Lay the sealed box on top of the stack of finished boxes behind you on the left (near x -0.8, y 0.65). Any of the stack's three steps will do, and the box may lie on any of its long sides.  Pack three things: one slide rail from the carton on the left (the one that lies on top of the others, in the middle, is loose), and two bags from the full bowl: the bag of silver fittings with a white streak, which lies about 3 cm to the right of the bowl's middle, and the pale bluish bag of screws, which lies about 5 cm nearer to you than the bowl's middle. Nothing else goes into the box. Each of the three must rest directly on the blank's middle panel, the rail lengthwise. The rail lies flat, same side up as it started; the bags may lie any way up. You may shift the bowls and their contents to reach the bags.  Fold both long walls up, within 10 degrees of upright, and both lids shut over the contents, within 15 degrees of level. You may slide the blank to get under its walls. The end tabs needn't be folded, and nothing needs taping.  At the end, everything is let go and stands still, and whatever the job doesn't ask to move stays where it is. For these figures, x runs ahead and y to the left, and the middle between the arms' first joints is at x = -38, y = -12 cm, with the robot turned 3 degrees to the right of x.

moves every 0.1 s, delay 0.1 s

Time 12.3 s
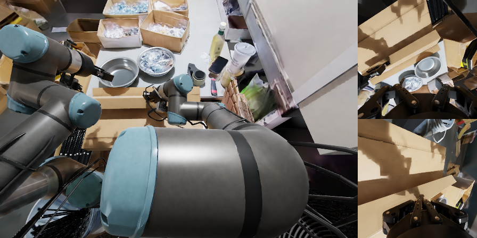C564 R460667361440576524421438497000 L425625368507583556416475548088

R502501501 L539584505512541521500
R502501501 L535581496512541521500
R502501501 L531575488513540521500
R502501501 L526568481513538521500
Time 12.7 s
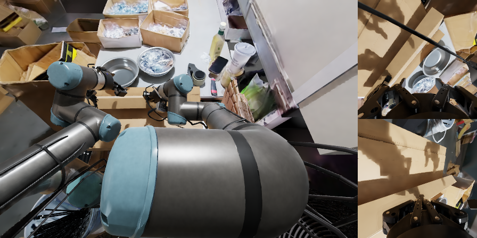C564 R460667361440576524421438497000 L435645369513579560443457570088

R502501501 L521561476513536520500
R502501501 L515552473512533519500
R502501501 L511544471511530518500
R502501501 L507536472510527516500
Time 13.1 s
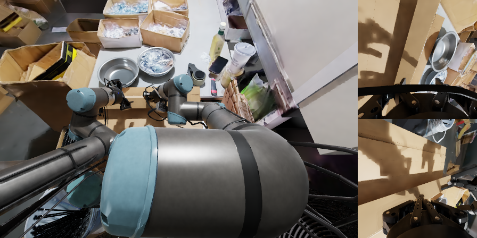C564 R460667361440576524421438497000 L440659364519575563473442577088

R502501501 L504528474509523513500
R502501501 L502521478508518511500
R502501501 L501514484506513508500
R502501501 L501509489504508505500
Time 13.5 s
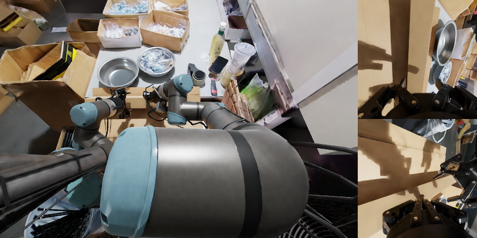C564 R460667361440576524421438497000 L441666358523572565493434575088

R502501501 L500505494502505503500
R502501501 L500503497
R502501501 L500501498
R502501501
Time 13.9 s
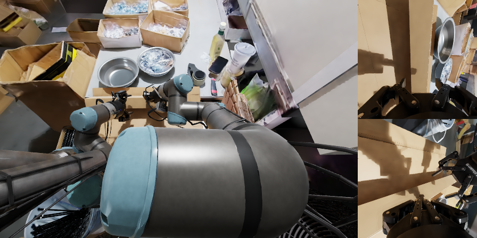C564 R460667361440576524421438497000 L441667357524572565498433574088

R502501501
R502501501
R502501501
R502501501
R502501501
R502501501
R502501501
R502501501
R502501501
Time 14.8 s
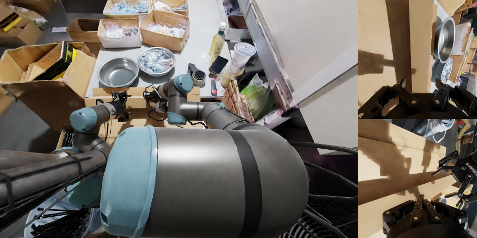C564 R460667361440576524421438497000 L441667356524572565498433574088

R502501501 L502502504
R502501501 L505509511
R502501501 L508517520
R502501501 L510527528
R502501501 L511533530
R502501501 L509531526
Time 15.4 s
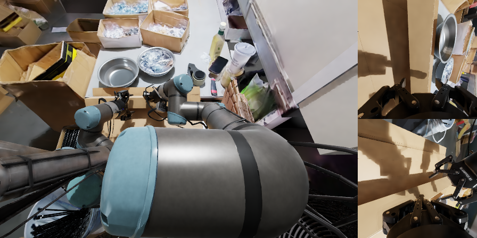C564 R460667361440576524421438497000 L443671361524572565498433574088

R502501501 L506524518
R502501501 L503516511
R502501501 L502509506
R502501501 L501504503
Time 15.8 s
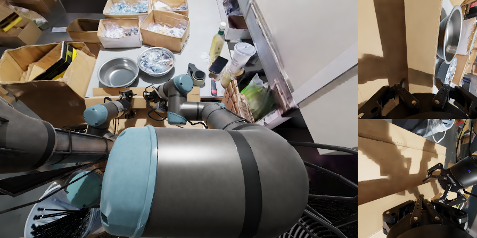C564 R460667361440576524421438497000 L444677365524572565498433574088

R502501501 L500502502
R502501501
R502501501
R502501501
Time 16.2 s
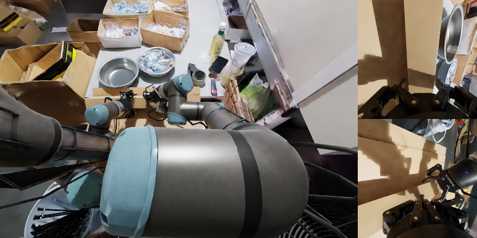C564 R460667361440576524421438497000 L444677366524572565498433574088

R502501501
R502501501
R502501501
R502501501
R502501501
R502501501
R502501501 L500500499500499500460
R502501501 L500499499500499500460
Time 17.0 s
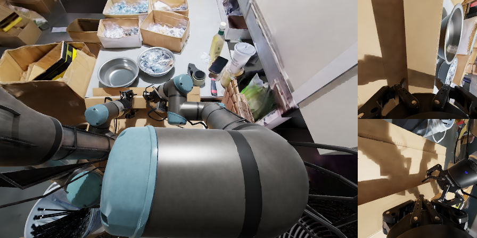C564 R460667361440576524421438497000 L444677366524572565498433574088

R502501501 L500499499500499500460
R502500501
R502500501 L500500500500500500460
R502500501 L500500500500500500460
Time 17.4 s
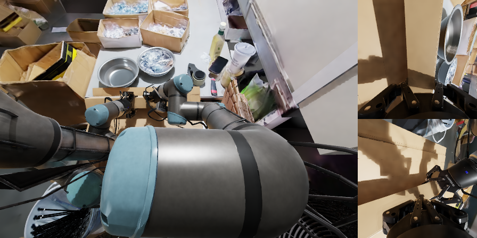C564 R460667361440576524421438497000 L444677366524572565498433574061

R502500501 L500500500500500500460
R502500502 L500499500500500500460
R503494502 L500497500497500500460
R505488502 L500494499494500500490
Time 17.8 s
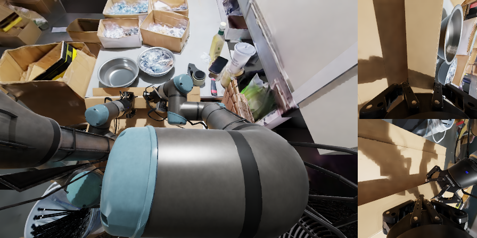C564 R460667360440576524421438498000 L444677365524572565498433574061

R507482503 L500491498492500499490
R507477503 L500488498490500499490
R508475503 L500485498489500499490
R507476503 L500486498490500499490
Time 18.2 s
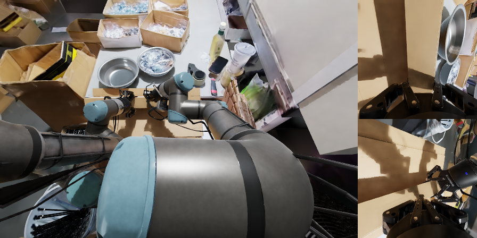C564 R462663361440577524421439498000 L444676365524577559498439579061

R507476503 L500485498489500499490
R507475503 L500485498489500499490
R508475503 L500485498489500499490
R508474503 L500485498489500499490
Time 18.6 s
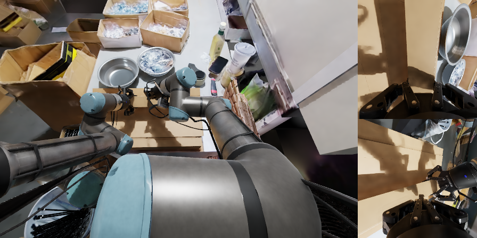C564 R464658361440577524421439498000 L444673364524582552498447585061

R508474502 L500485498489500499490
R507475502 L500485498490500499490
R507475502 L501485498490500499490
R507475503 L501485498489500499490
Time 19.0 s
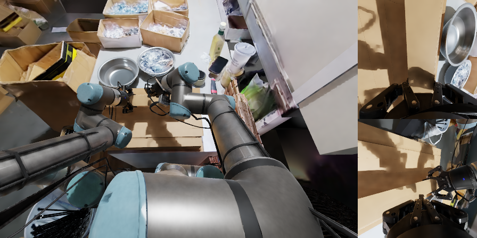C564 R465653361440577524421439498000 L444671363524586545497455589061

R508474503 L501485498489500499490
R508474503 L500485498489500499490
R508474503 L500484498489500499490
R508475502 L500485498489500499490
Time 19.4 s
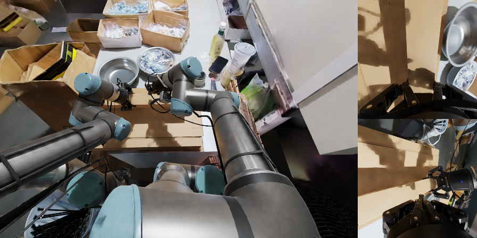C564 R467647361440577524421439498000 L444667362524591535497465594061

R506481502 L500484498489500499490
R504486502 L500484498489500499490
R503491502 L500484498489500499490
R502495502 L501485498489500499490
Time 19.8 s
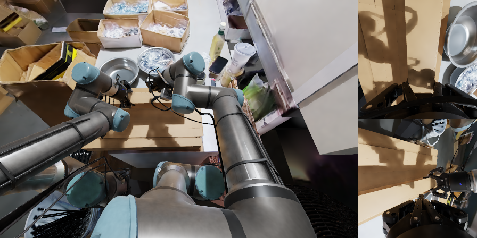C564 R468643361440577524421439498000 L443664361524594526497474597061

R501496502 L501486498490501499490
R501497502 L501487498491501499490
R500497501 L501489499492501499490
R500498501 L500490499493500499490
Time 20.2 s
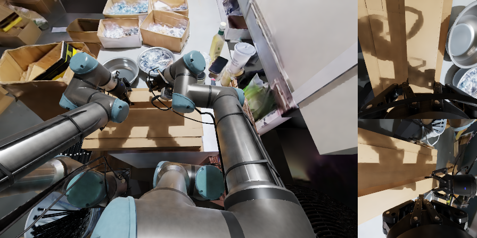C564 R468642362440576524421439498000 L443662360525595518497482598061

L500491500493500499490
L500491500494500499490
L501492500494500499490
L501493500495500499490
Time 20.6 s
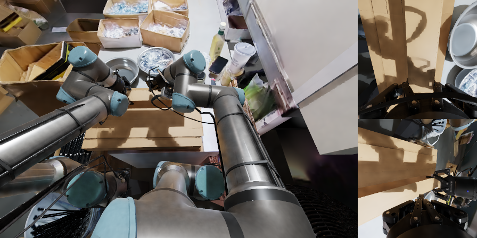C564 R468642362440576524421439498000 L443660360525596512497488599061

L501493500495500499490
L501494500496500499490
L501494500496500500490
L501494500497500500490
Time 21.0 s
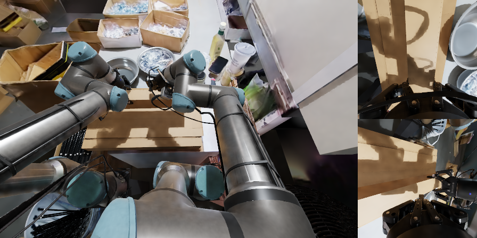C564 R468642362440576524421439498000 L443659359525596508497493600061

L501494500497500500490
L500494501497500499490
L500494501496500499490
L500494501496500499490
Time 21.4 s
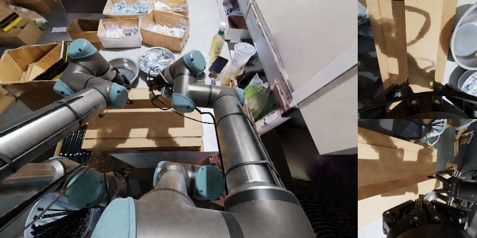C564 R468642362440576524421439498000 L443657359525597505497495600061

L501495501496500499490
L501495500496500499490
L501495500497500500490
L501496501
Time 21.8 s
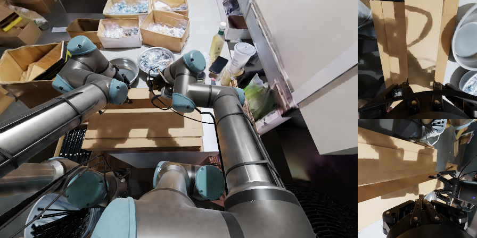C564 R468642362440576524421439498000 L443657359526597502497499600061

L501497501
L501497502
L501498502
L501498502
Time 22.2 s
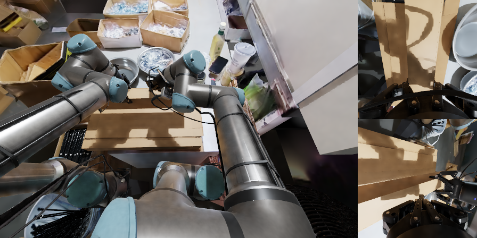C564 R468642362440576524421439498000 L443656359525597501497500600061

L501499501
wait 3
R501499504
R504497517501499497500
R508493536502497493500
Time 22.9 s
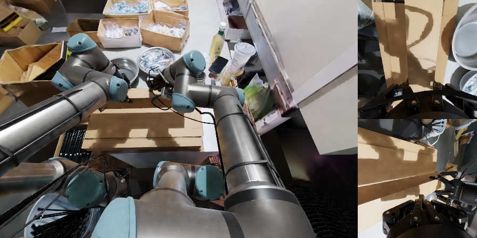C564 R468642362440576524421439498000 L443656359525597501497500600061

R513489560504496487500
R516487583506494482500
R517487605508493478500
R516489623509492475500
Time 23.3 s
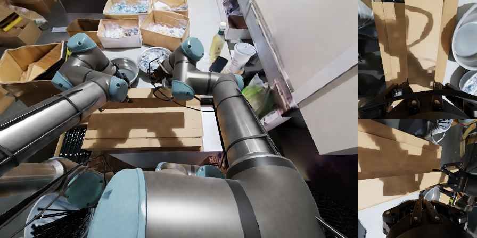C564 R472640377448582524415448493000 L443656359526597501497500600061

R512493600507493480500
R509496608508493479500
R505501614508493478500
R502506624509492475500
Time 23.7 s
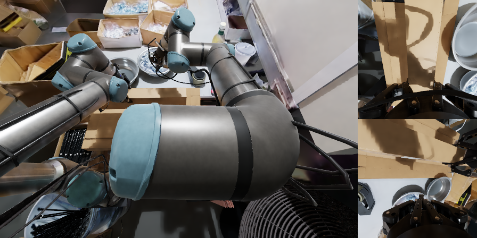C564 R475638403463589527407466485000 L443656359526597501497500600061

R498510628510492474500
R494514622510492475500
R491516609509493478500
R490515590508495481500
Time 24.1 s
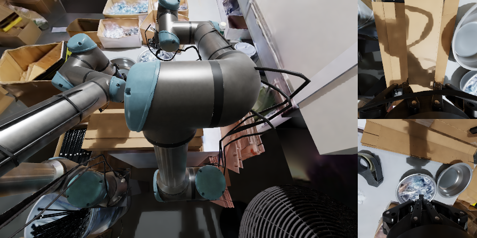C564 R475640430478592531404485477000 L443656359526597501497500600061

R491512566506496486500
R494508542504498491500
R496505524502499495500
R498502513
